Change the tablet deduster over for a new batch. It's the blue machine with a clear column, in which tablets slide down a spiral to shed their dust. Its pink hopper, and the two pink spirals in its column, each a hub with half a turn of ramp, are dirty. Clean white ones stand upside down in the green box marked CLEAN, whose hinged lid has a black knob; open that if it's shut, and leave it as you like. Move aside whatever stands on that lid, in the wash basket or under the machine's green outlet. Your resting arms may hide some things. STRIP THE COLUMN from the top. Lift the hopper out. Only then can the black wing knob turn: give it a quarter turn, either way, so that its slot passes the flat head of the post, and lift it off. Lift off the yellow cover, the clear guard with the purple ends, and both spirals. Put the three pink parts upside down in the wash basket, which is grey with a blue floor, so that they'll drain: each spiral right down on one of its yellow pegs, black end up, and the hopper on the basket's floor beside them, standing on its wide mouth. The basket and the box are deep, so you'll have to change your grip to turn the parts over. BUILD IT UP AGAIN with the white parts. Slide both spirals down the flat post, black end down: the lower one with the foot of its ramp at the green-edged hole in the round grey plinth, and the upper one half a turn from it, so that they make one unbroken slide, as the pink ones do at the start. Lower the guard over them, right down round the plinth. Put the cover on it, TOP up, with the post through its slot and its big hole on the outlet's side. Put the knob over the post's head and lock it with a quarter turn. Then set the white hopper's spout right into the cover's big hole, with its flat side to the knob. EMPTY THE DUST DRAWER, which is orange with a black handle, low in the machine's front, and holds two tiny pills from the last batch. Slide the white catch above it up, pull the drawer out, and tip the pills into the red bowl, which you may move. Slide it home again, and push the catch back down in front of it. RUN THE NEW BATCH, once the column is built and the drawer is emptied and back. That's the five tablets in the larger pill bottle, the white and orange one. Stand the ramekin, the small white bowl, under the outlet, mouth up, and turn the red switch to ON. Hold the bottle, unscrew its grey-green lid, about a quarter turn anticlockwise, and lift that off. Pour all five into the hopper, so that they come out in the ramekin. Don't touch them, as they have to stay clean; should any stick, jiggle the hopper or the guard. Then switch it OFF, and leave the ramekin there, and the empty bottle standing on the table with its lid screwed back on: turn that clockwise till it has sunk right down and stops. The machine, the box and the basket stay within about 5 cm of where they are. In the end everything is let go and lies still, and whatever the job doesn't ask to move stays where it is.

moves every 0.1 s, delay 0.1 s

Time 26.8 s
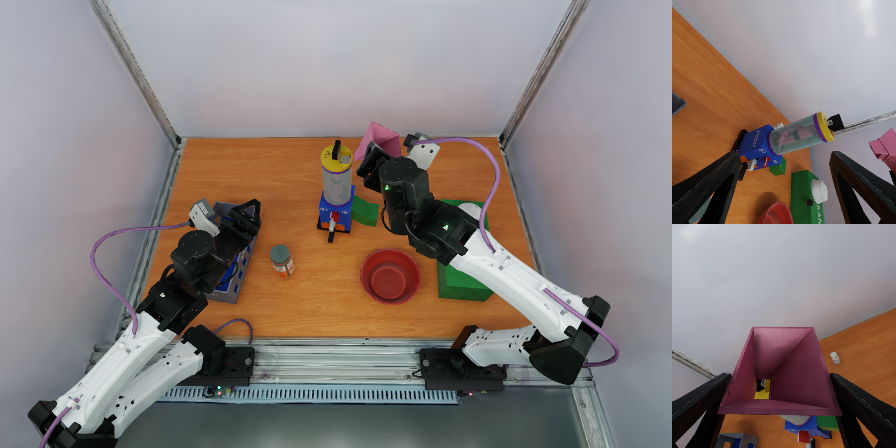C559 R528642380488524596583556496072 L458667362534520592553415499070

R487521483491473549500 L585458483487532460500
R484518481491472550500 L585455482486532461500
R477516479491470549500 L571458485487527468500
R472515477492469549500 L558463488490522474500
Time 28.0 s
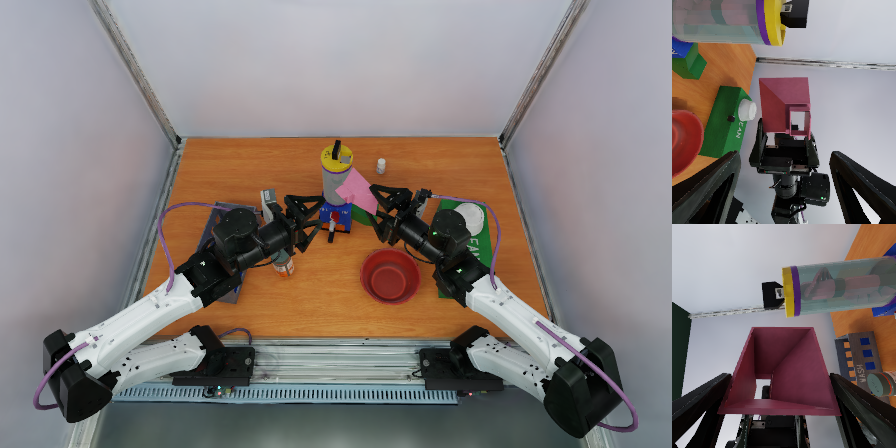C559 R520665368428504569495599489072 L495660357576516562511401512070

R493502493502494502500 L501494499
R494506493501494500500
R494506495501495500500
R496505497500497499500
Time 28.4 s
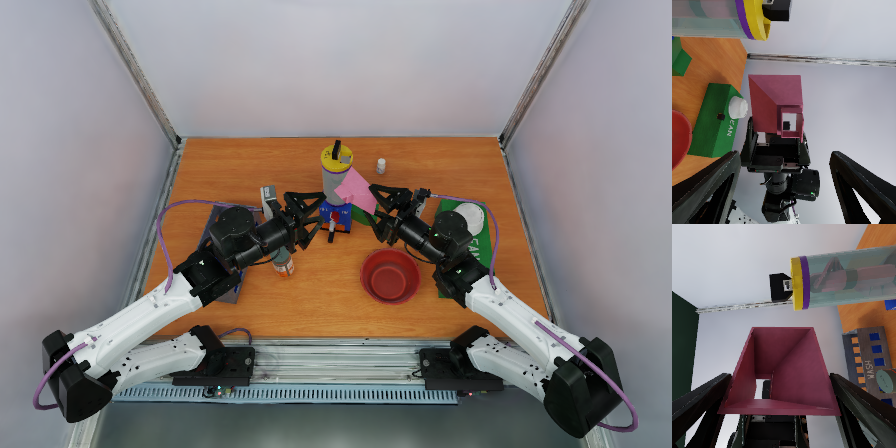C559 R518663367425499567491599491072 L496656356578511561507401509070

R497503498
hold
hold
hold
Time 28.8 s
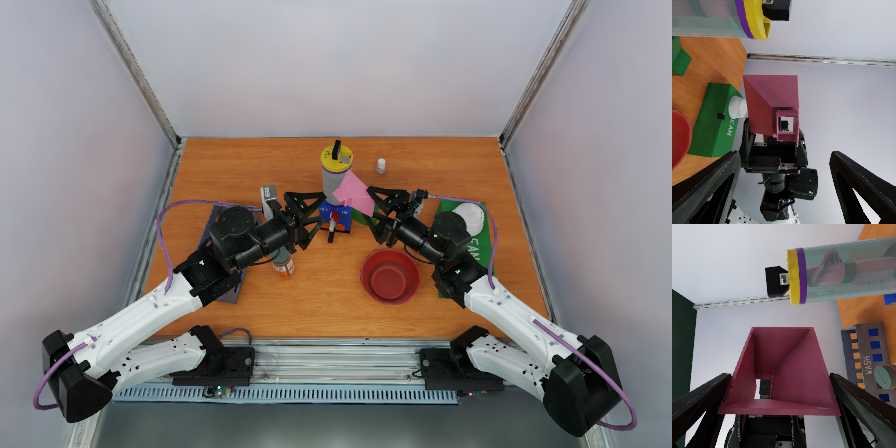C559 R517664366424500565491599491072 L496656356578511561507401509070

R497501497500502500500
R492501494499504500500
R486500489499504500500
R484497488499505501500
R485495488499505501500
R486494489499505501500
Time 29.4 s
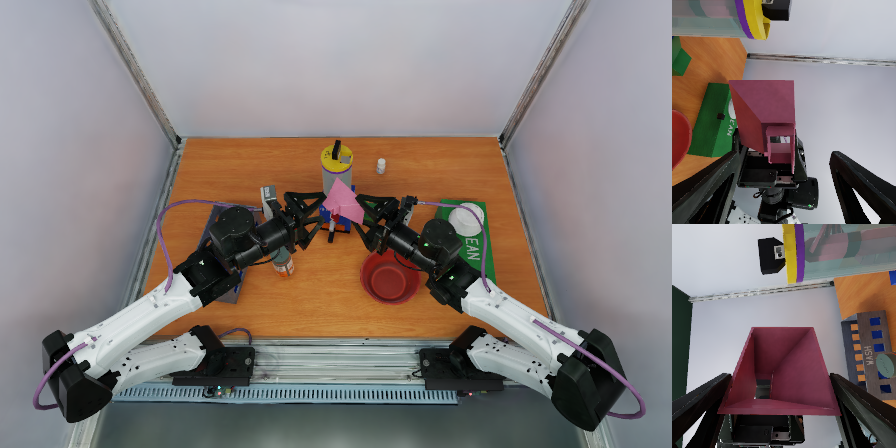C559 R511664361422500563492599490072 L496656356578511561507401509070

R493495495499505501500
R500495501499506500500
R505495506499506500500
R505495506500505500500
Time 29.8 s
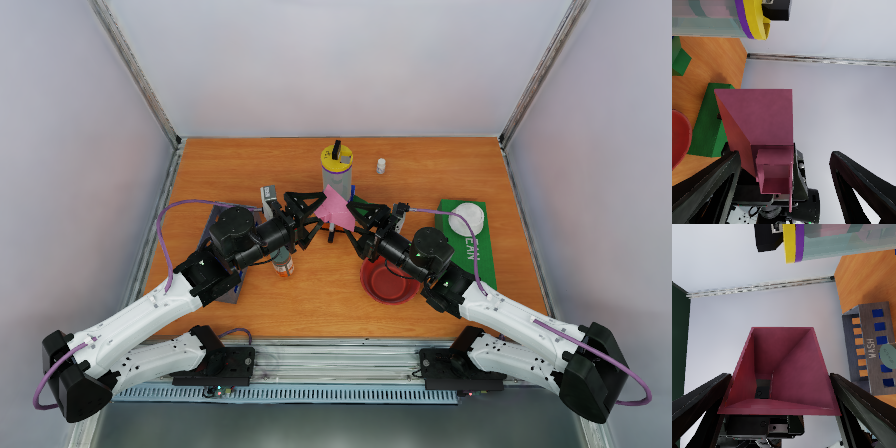C559 R507664357422500563492599490072 L496656356578511561507401509070

R503495505500504500500
R503495504500503500500
R502495503
R501494502
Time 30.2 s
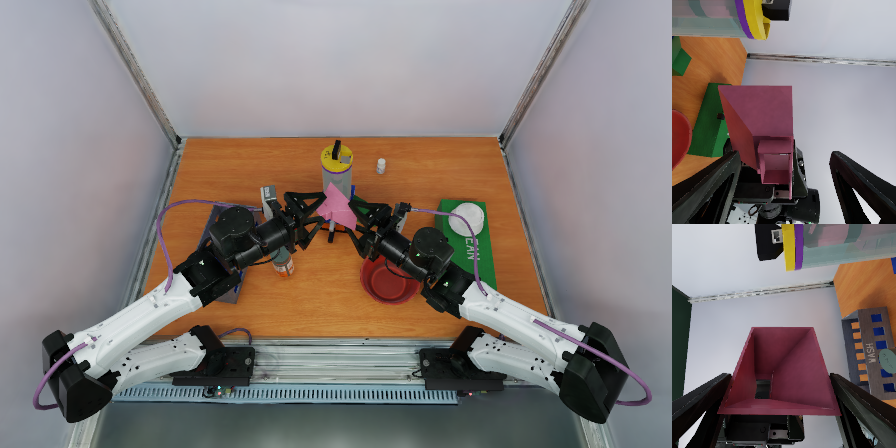C559 R508665358424500565492599490072 L496656356578511561507401509070

R501493501
R500493500
R500496500
R500498500
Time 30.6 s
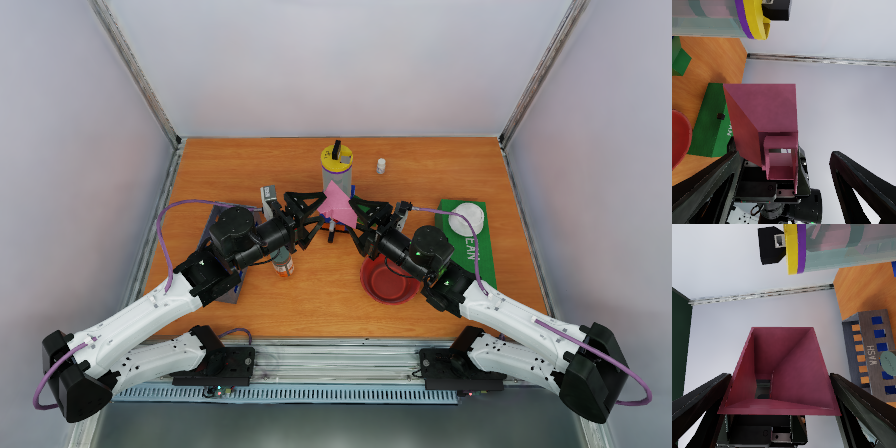C559 R508664359425501566492599490072 L496656356578511561507401509070

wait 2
L500500500500499500494
L500500500500499500494
L499500500500499500489
L499500500500500500489
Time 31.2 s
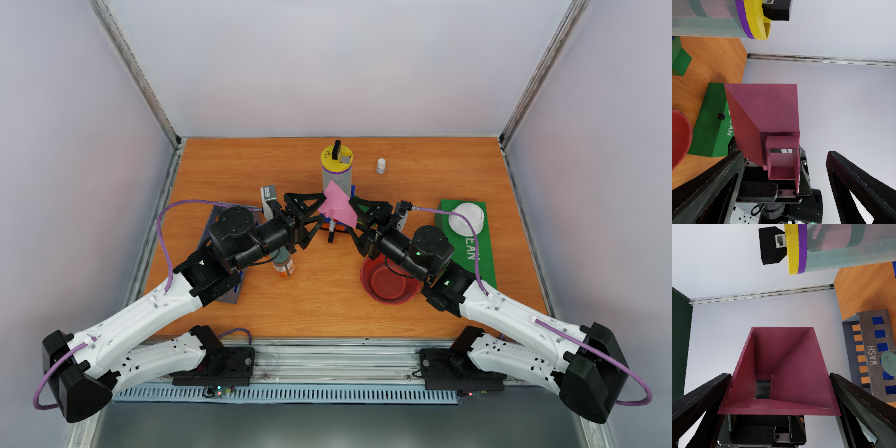C559 R508663359425500566492599490072 L496656356578512561507401509064

L500500500500500500489
L500500500501500500489
L500500500501500500489
L500500500500500500489
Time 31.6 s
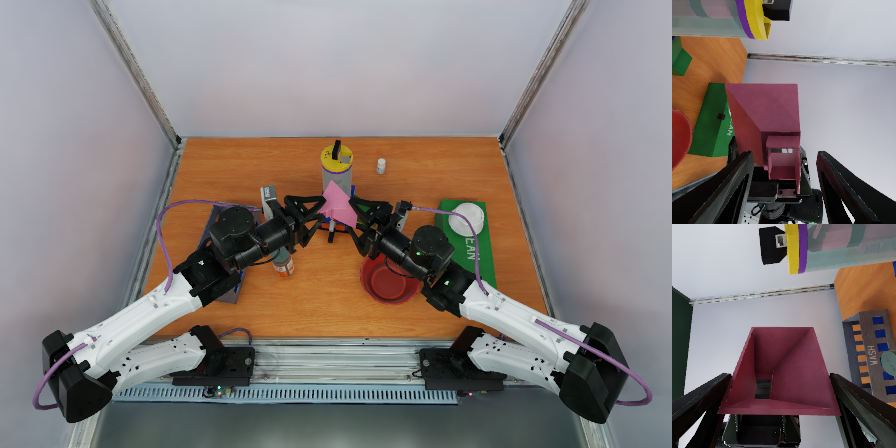C559 R508663359425500566492599490072 L496656356578512561507401510048

L500500500500500500489
L500500500500500500489
L500500500500500500489
L500500500500500500489
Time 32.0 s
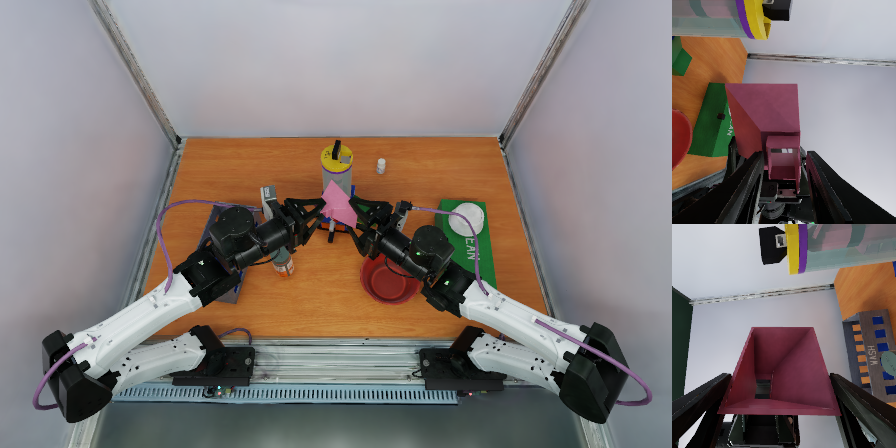C559 R508663359425500566492599490072 L496656356578512561507401510032

L500500500501500500489
L500500500501500500489
L500500500501500500489
L500500500501500500494
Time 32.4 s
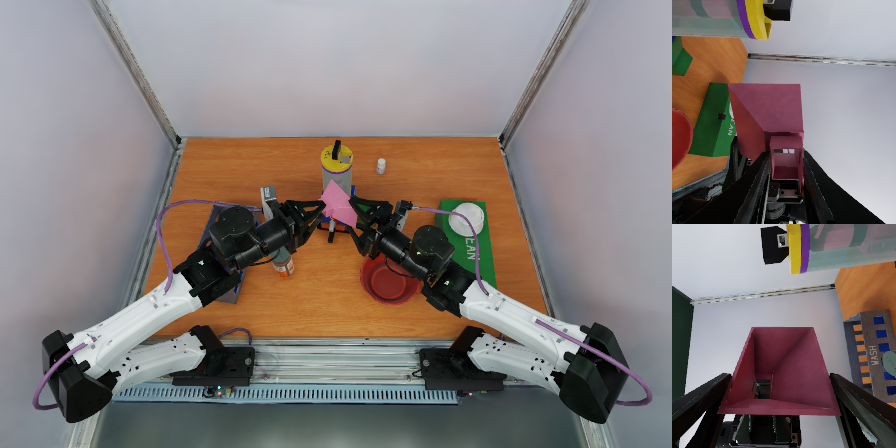C559 R508663359425500566491599490072 L496656356578512561507401510023

L500500500501500500494
L500500500501500500494
L500500500501500500504
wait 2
R500501499499500500521
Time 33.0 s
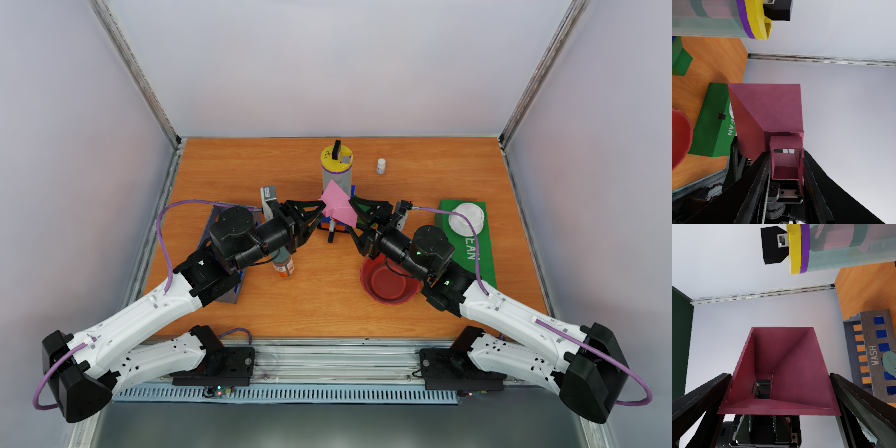C559 R508663359425500566491599490072 L496656356578512561507401510023

R500501499499500500521
R500501500499500500516
R500502500
R500503501
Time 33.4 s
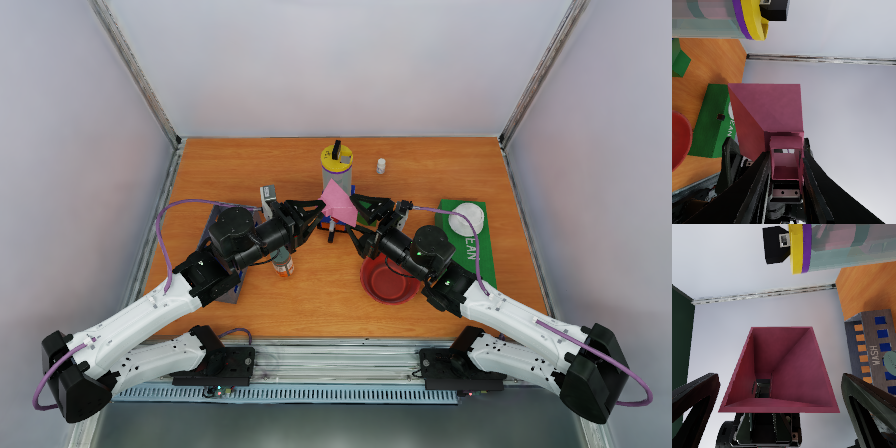C559 R508662359425499566491599491091 L495655356578511561508401508023

R500503501 L500502500
R500503501 L501503499
R499503500 L502504498498501501500
R499504500 L490509507498501505500
R499506500499500498500 L478513515499500509500
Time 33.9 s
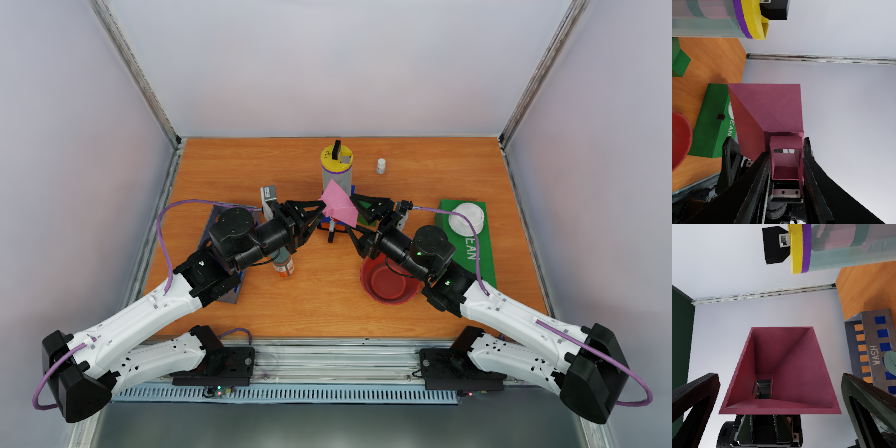C559 R508662359425499566491599490091 L496655356578511561508401508023

R511511493498501494500 L460526522499496526500
R523517486498502490500 L450537521499494541500
R541525489499506477500 L448539515498497551500
R552535495500509465500 L447538512496500555500
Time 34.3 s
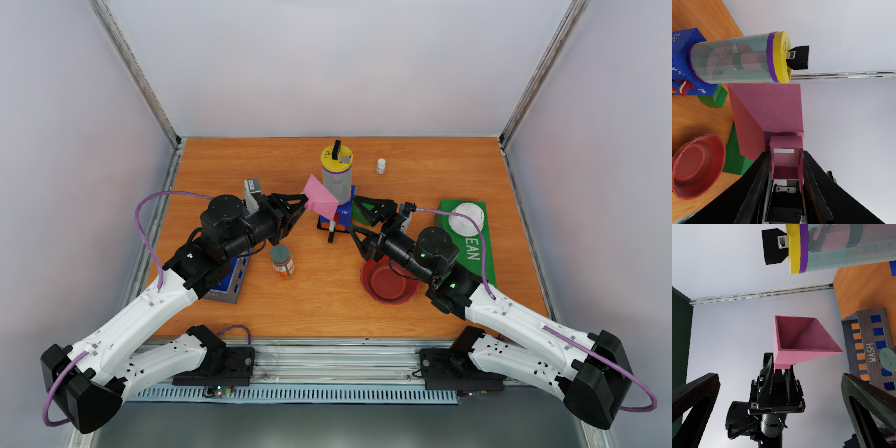C559 R511661356425501566492599490091 L484661364569526568528404509023

R558550510497511451500 L444545513491504557500
R558553518494511443500 L441551512486506558500
R559550521491507440500 L437552511481511557500
R560550519488503439500 L436549508478515555500
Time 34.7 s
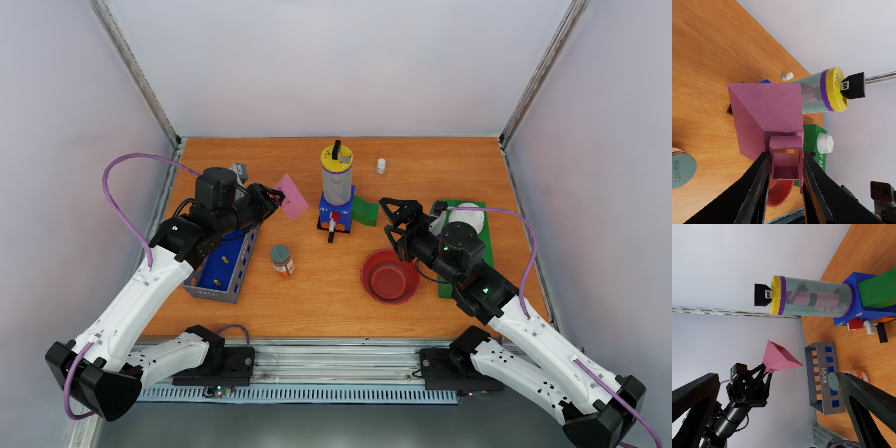C559 R529666360439523576525596490091 L468669372547558567570429512022

R563553517482498439500 L435547506473521551500
R564553514478493440500 L435545503469525548500
R567551512472488444500 L435543502464529541500
R568548510468484448500 L435541501461531536500
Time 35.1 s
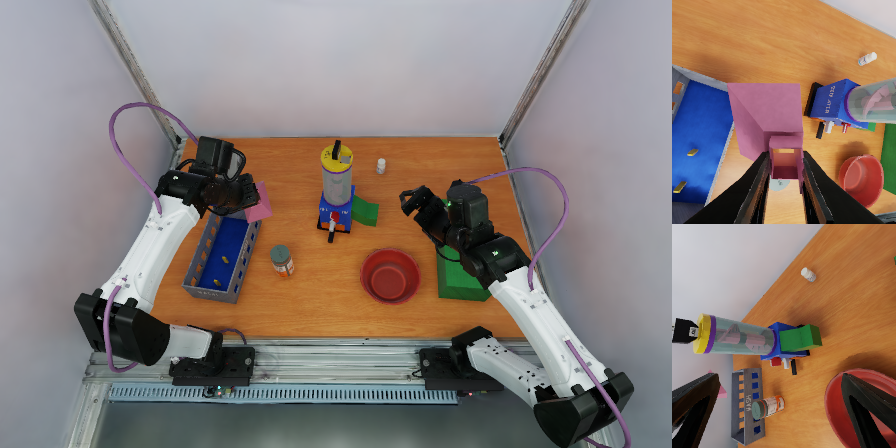C559 R548676370468560573569568475091 L450681381521586547595472510022

R570547508462479455500 L441539500462529527500
R570543505458476461500 L447538498463527520500
R570541505454473471500 L464535490471519511500
R569539504452472478500 L478532485479512506500
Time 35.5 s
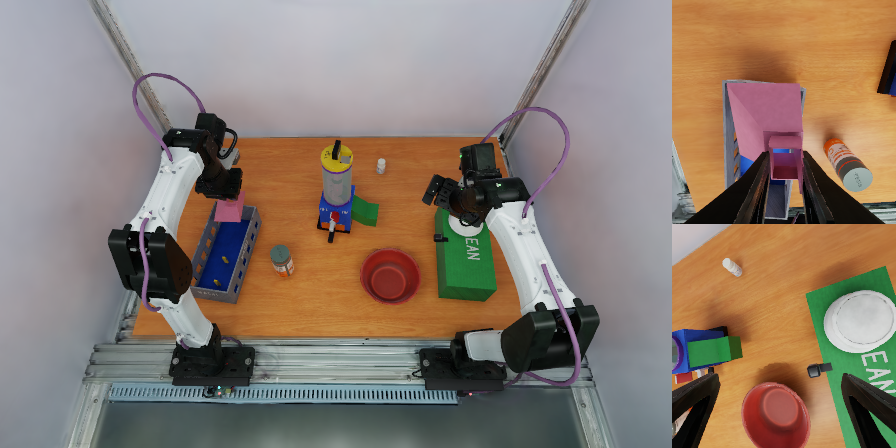C559 R569687380492589545592525468091 L433694389503599516600498491023

R560533503458476486500 L490520480486506502500
R549526500465480492500 L495510480490503501500
R528515488476485496500 L496505484492501500500
R513505481484489498500 L496503485492500500500
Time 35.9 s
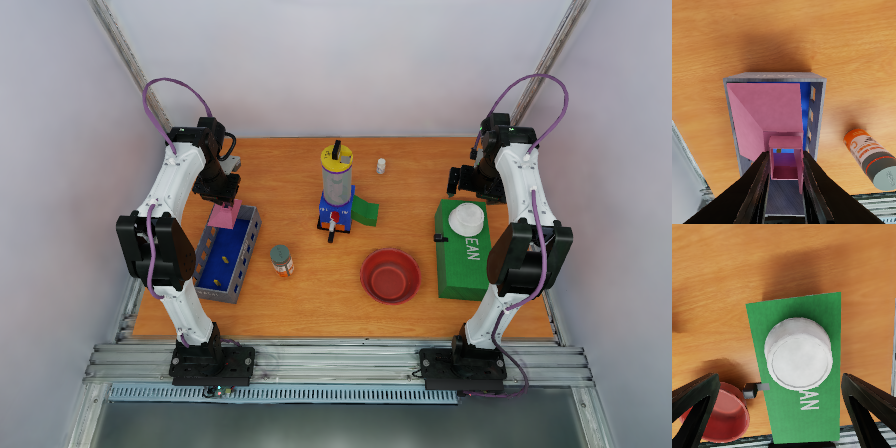C559 R588697390499599512598503480091 L430700388501600507599501483023

R504501476489493499500 L496503485492499500500
R502499480491495499500 L497503486492499500500
R503498484493497499500 L497503486493498500500
R503498486494498499500 L498502487493499500500
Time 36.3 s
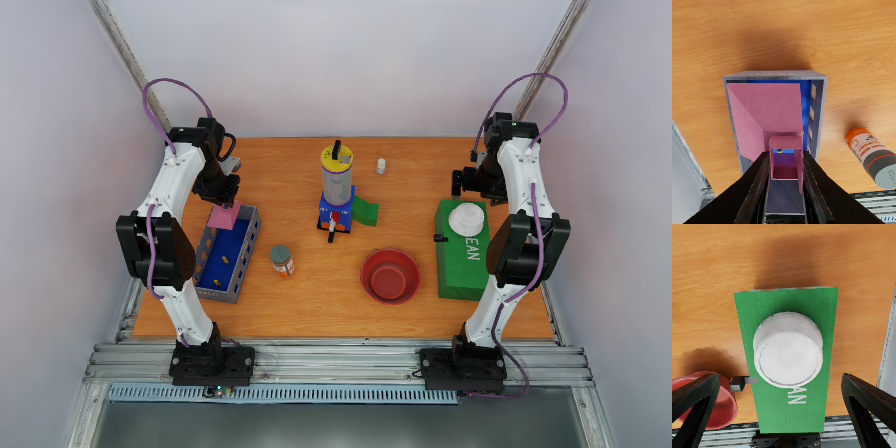C559 R589698388499600505599502485092 L430700388500600506599501483023

R503499488495499499500 L499502490495499500500
R503500491496499499500 L499502493496499500500
R503500495 L500502497
R502500498
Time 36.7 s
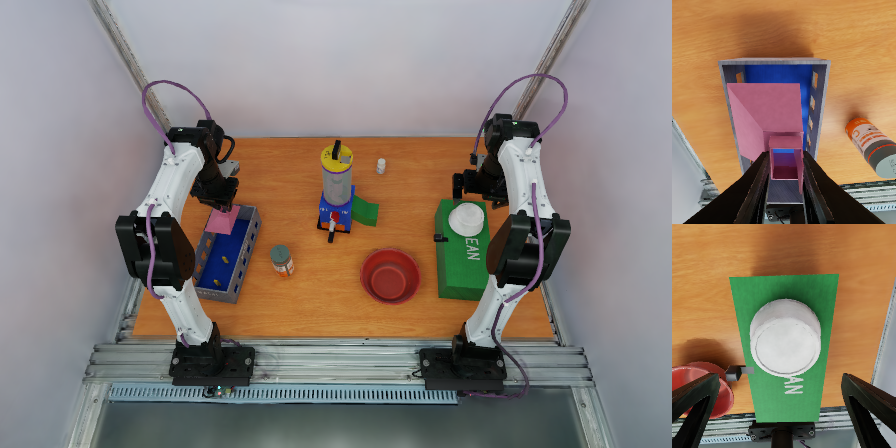C559 R589697385500600501599500487092 L429700385500600501599500483023

hold
L500500502
L500499502
L500499502
L500499502
L500499502
L500499502
L500499502
L500499502
L500499502
L500499502
L500499502
L500499502
L500499502
L500499502
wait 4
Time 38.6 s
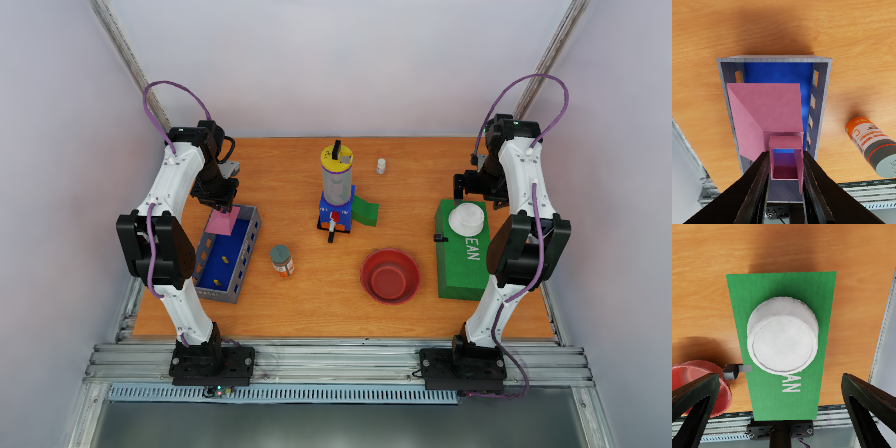C559 R590697384500600500599500488092 L429700384500600500599500484023

R500510503501501500500 L502504503
R501519506502500500500 L503507505502500501500
R501529505 L503507505
R501536502 L503506502
R501536499 L502506498
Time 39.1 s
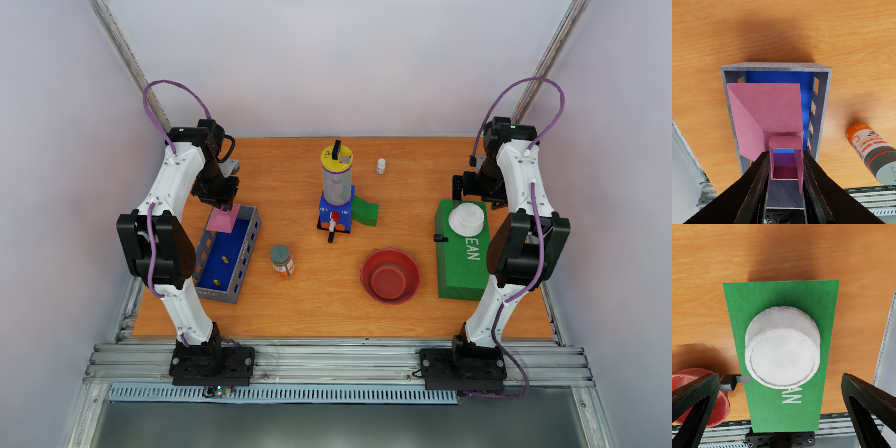C559 R590702386500600502599500488092 L429701387500600503599500485023

R501534498499501500500 L501506496
R501524497 L501506495
R500513498 L502506495
R500507498 L501506495
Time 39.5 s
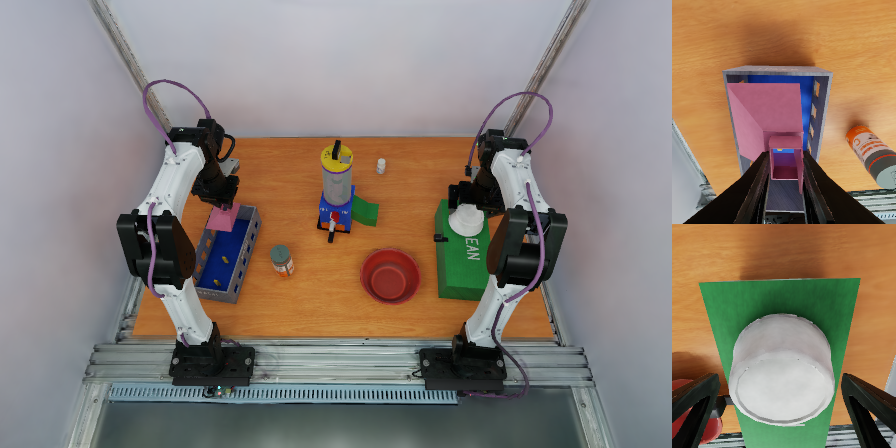C559 R590710386500600501599500488092 L429701387500600504599501485023

R500506495 L502504496
R500506493 L502502498
R500506492
R500505493
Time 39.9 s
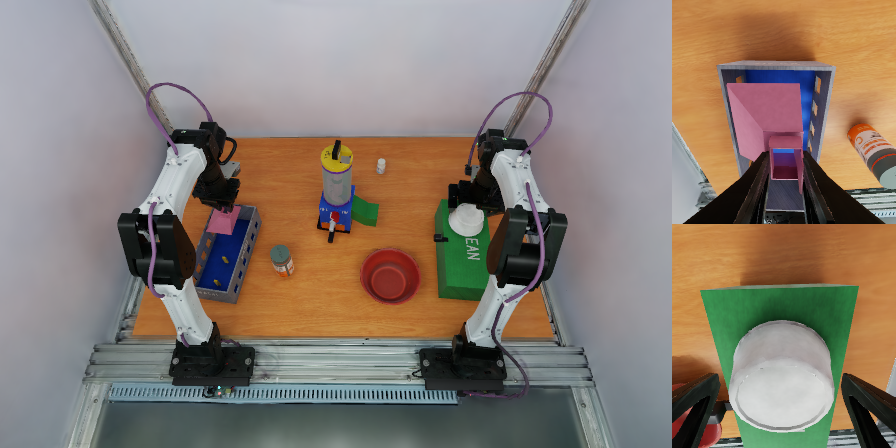C559 R590711387500600502599500488092 L429702386499600502599501485023

R500502495
R500500498
hold
hold
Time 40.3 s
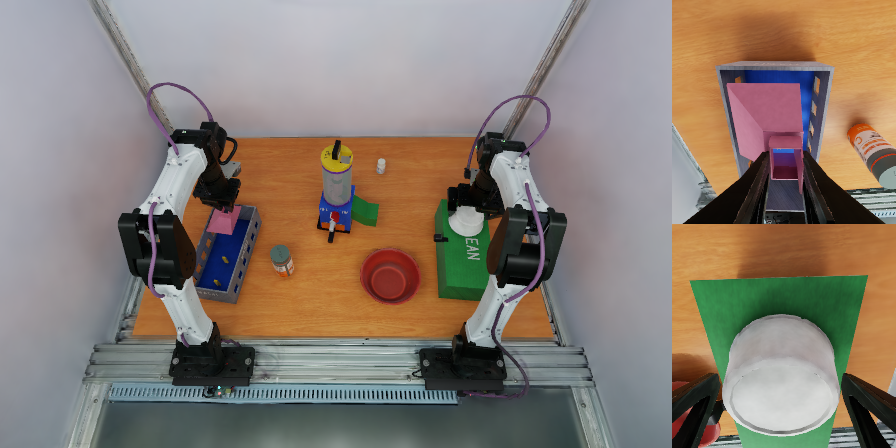C559 R590712386500600500599500487092 L429702386499600502599501484023

R500498500
R500498500
R500498500
R500498500
R500498500
R500498500
R500498500
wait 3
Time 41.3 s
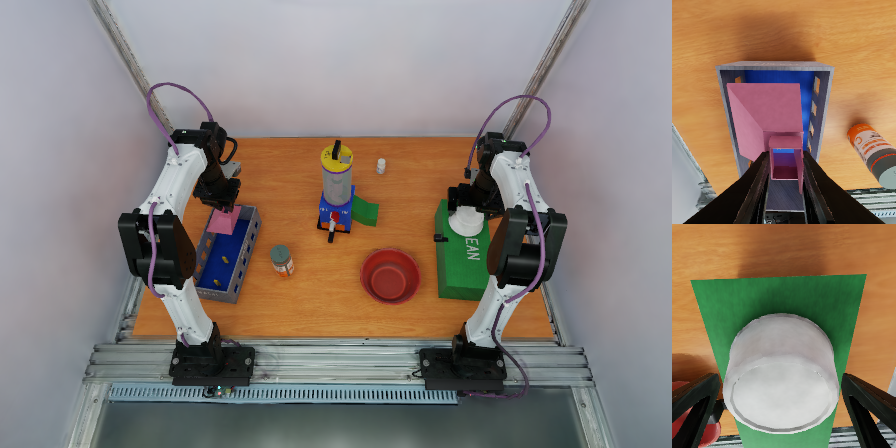C559 R590712385500600500599500487092 L429702386499600502599501484023

R500500500500500500494 L500509502
R500500500500500500494 L500519505502500500500
R500500500500500500489 L500532506
R500500500500500500489 L500538506
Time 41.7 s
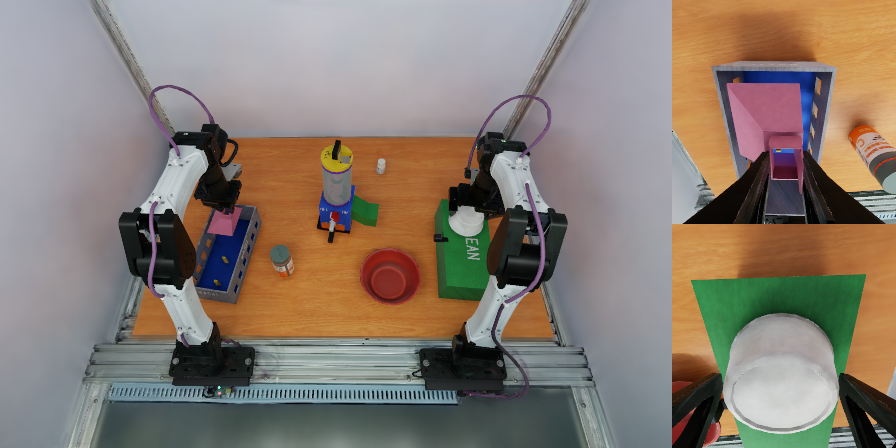C559 R590712385500600501599500487085 L429706386499600501599501484023

R500500500500500500489 L500538508504500500500
R500500500500500501489 L500538509504500500500
R500500500500500501494 L500534508504500500500
R500500500500500500494 L500529508503500500500
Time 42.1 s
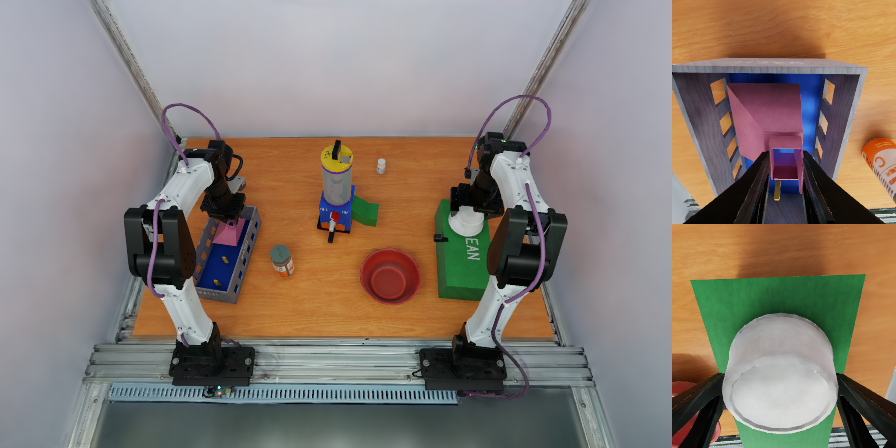C559 R590712385500600501599500487079 L429716385499600500599501484023

R500500500500499500494 L500525506
R499500500500499500504 L500522504500500500500
L500516503
L500510503
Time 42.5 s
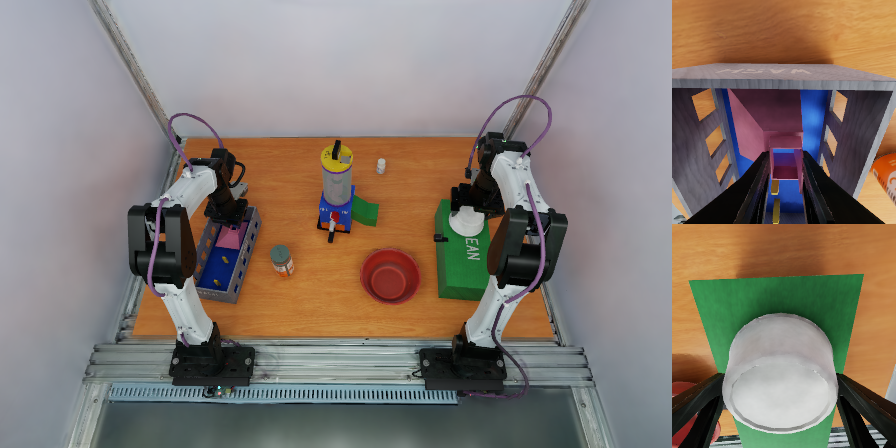C559 R591712385500600501599500487079 L429724386499600502599501484023

L500507502
L500505500
L500505500
L500505499
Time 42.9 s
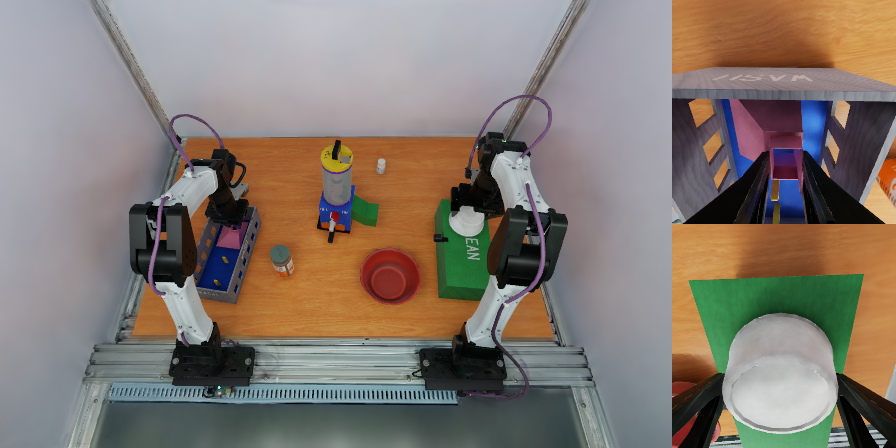C559 R591712385500600501599500487079 L429725386499600503599501484023

L500505499
L500504499
L500502499
L500502499
L500502499
L500502499
L500502499
L500502499
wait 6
R500491498499500501500 L500502499500500500515
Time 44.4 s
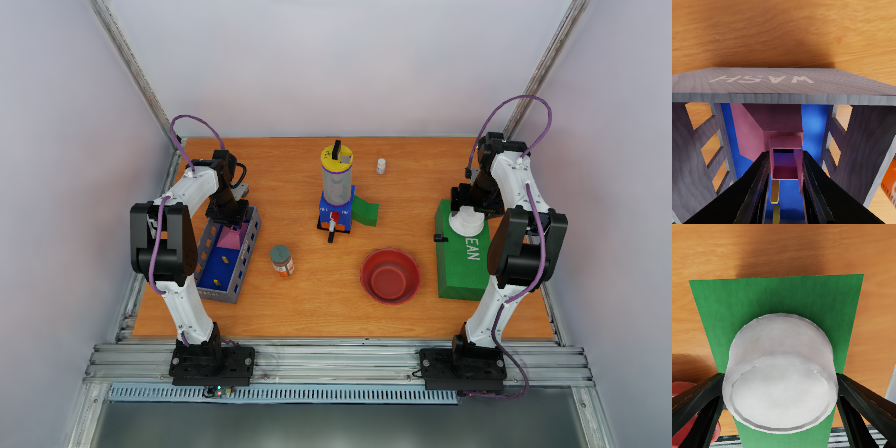C559 R591712385500600501599500487079 L429726386499600502599501484023

R499483496 L500502499500500500515
R499474497 L500501498499500500512
R500466502501500500500 L500495500
R500470504 L500477500500500500500
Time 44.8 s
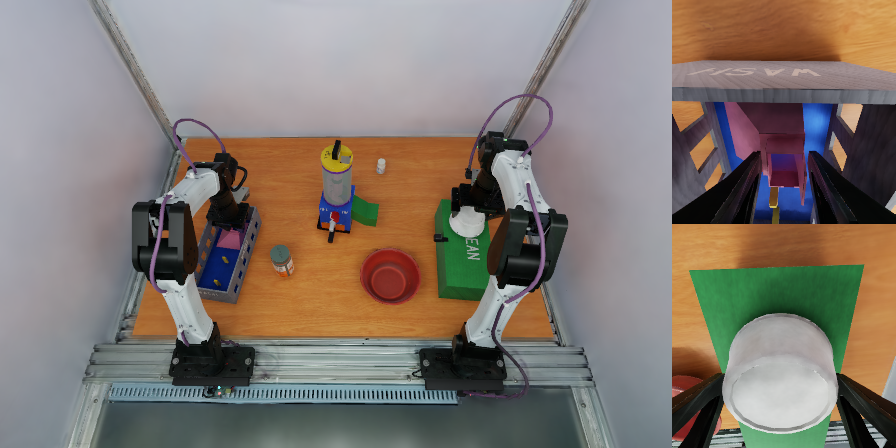C559 R590709384500600499599500487079 L429728385499600500599501484036

R500481503 L500462498
R499491498 L500448501501500500500
R500493499 L500439505504500499500
R500493501 L500450501504500499500
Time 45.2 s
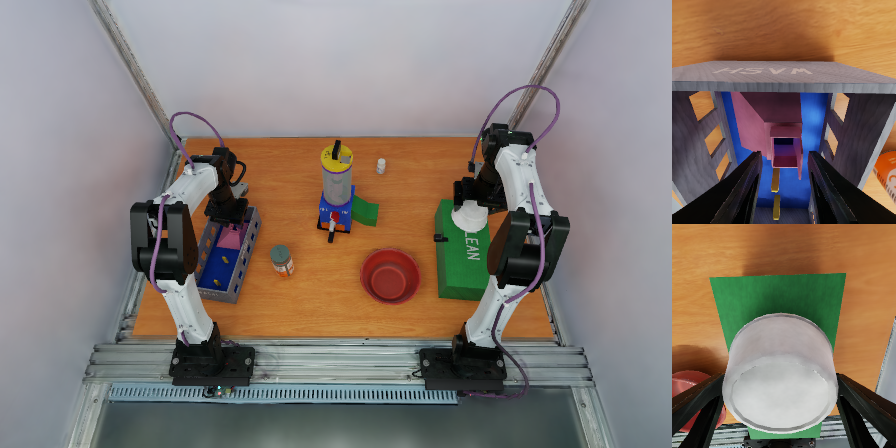C559 R591705385500600500599500487079 L429722386499600499599501484036

R500493502 L500464497
R500494503 L500475493
R500497503 L500479496
L500479498
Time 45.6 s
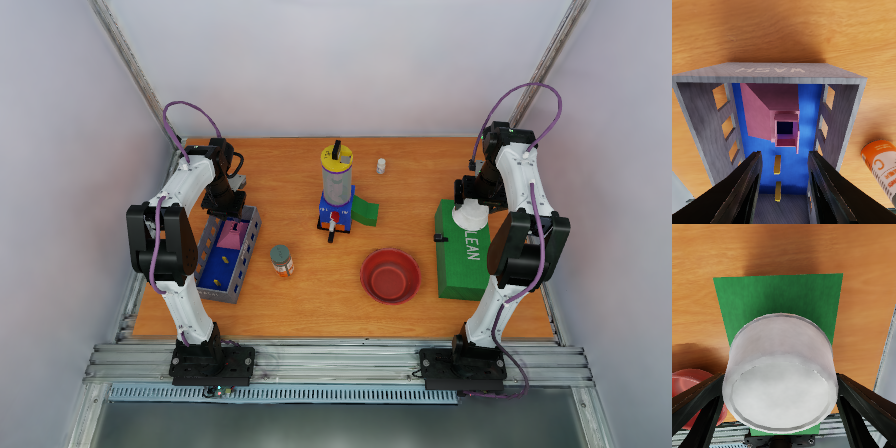C559 R591703385500600501599500487079 L429716386499600499599501484036

L500479500503500500500
R500502500 L500480501504500500500
R500502500 L500485502503500500500
R500502501 L499493500
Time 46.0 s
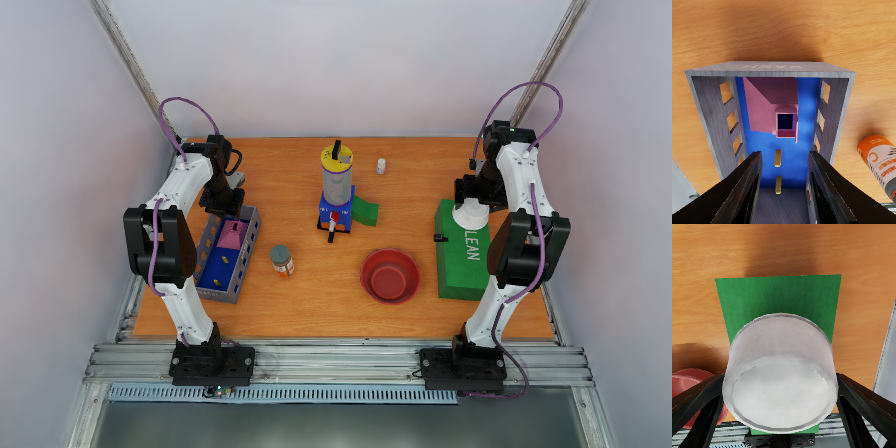C559 R591702385500600501599500487079 L429712386499600501599501484036

R500502501
R500502501 L500504500
R500502501 L500504501
R500502501 L500504501
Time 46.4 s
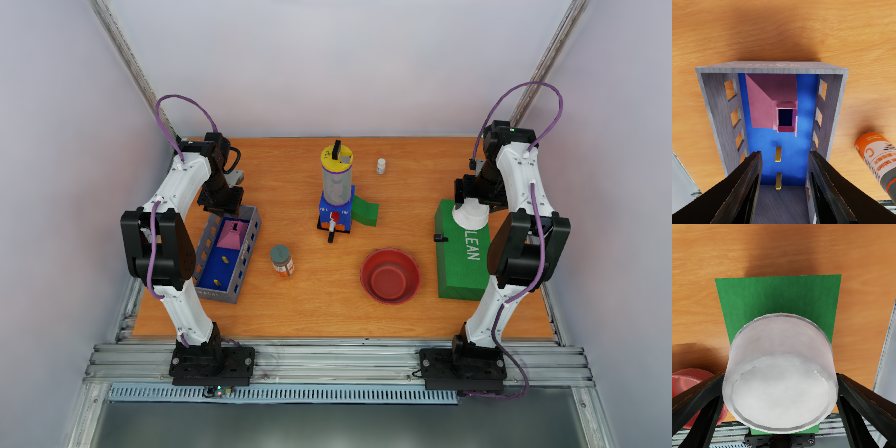C559 R591703385500600501599500487079 L429710386499600502599501484036

L500504501
L500504501
L500504501
L500504501
L500503501
L500503501
L500503501
L500503501
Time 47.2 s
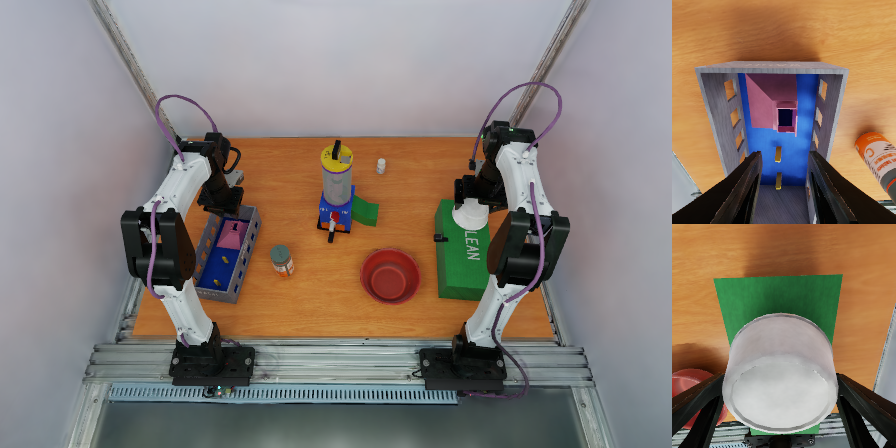C559 R591703385500600500599500487079 L429710386499600502599501484036

L500502501
hold
hold
hold
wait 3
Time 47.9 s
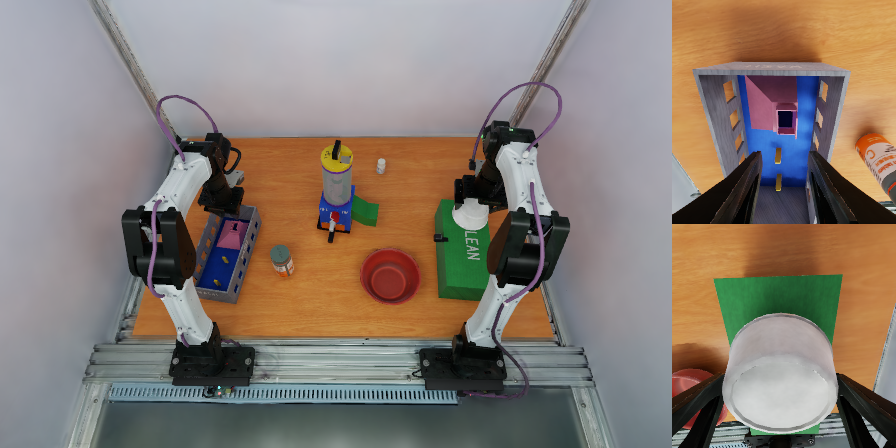C559 R591703385500600500599500487079 L429711386499600502599501484036

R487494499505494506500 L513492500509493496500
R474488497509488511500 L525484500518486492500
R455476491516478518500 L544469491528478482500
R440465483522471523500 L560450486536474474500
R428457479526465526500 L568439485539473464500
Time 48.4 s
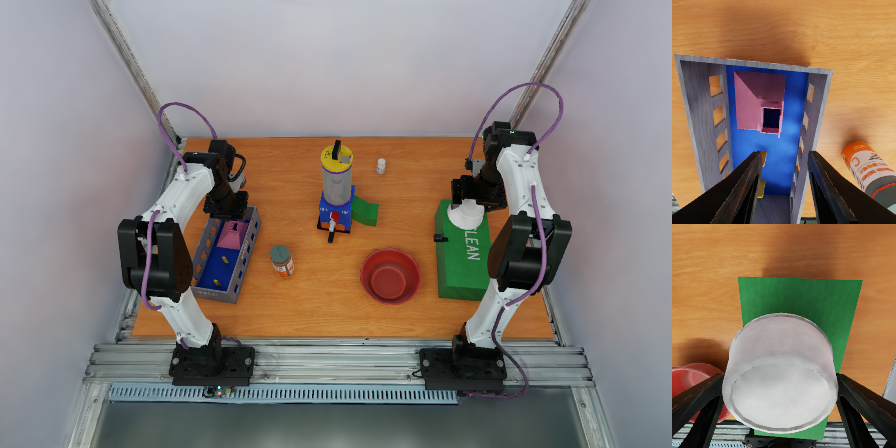C559 R586701385491599506600509496079 L435710383503599514600497495036

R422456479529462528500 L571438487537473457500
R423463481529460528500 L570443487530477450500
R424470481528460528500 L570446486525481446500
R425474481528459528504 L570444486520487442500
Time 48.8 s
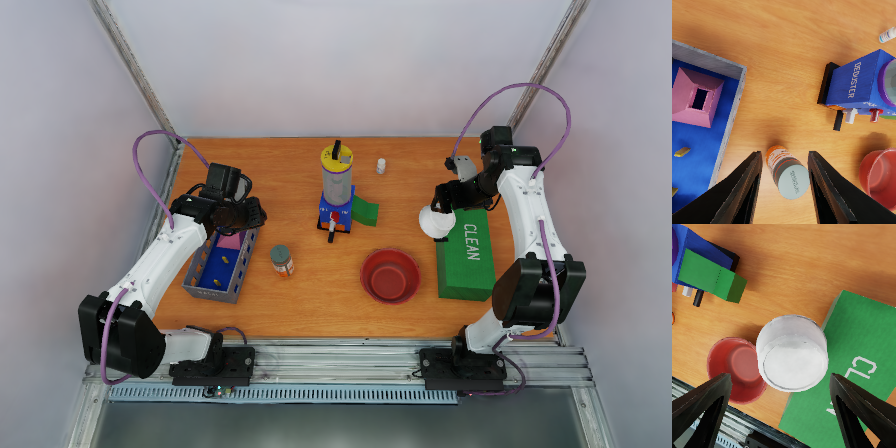C559 R566688378464590524591527533073 L455694374528582550592462510036

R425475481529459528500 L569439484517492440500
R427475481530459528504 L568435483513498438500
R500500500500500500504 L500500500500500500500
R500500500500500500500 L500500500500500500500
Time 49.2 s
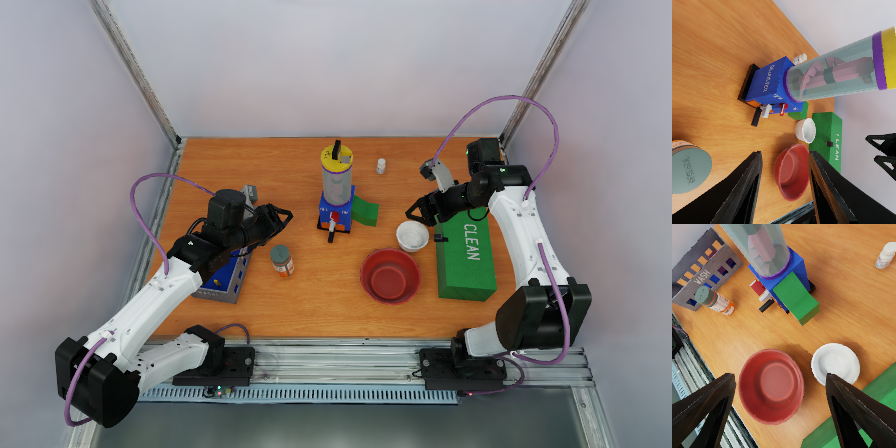C559 R547682372437574525566533567066 L474684367557554562563423508036

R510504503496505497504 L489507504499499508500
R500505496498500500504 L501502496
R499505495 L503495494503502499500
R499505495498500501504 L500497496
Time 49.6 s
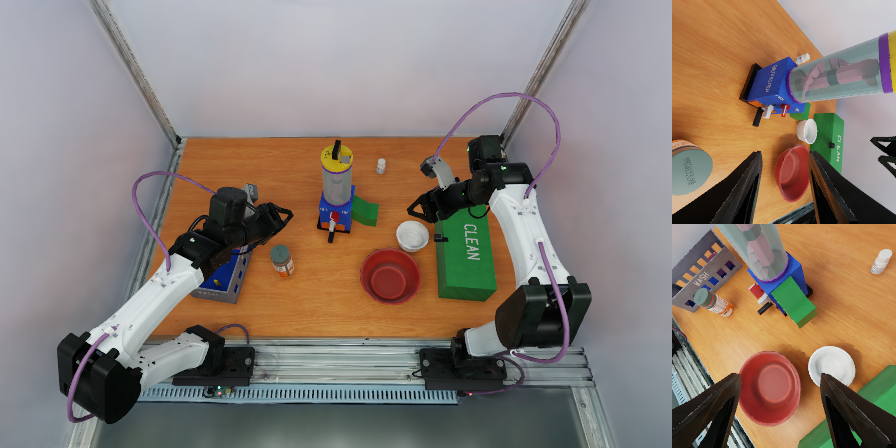C559 R549682374439575527568532565059 L472685369554557562566426511036

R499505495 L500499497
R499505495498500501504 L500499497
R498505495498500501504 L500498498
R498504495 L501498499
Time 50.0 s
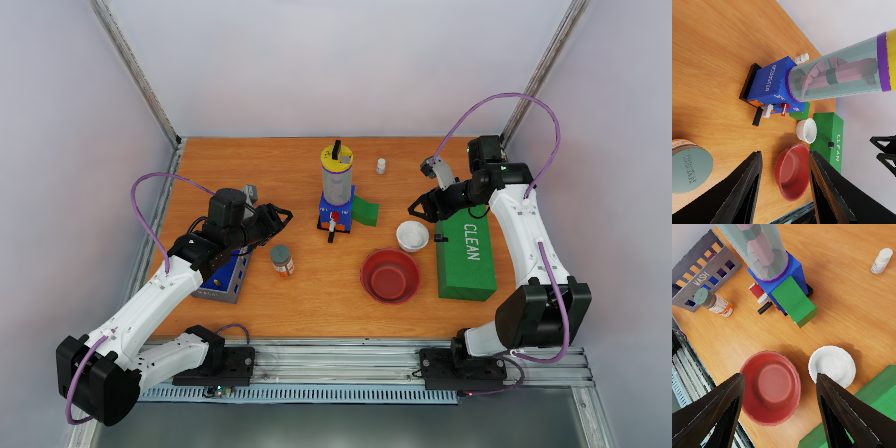C559 R549682374439575526568532565052 L472685368554557562566426510036

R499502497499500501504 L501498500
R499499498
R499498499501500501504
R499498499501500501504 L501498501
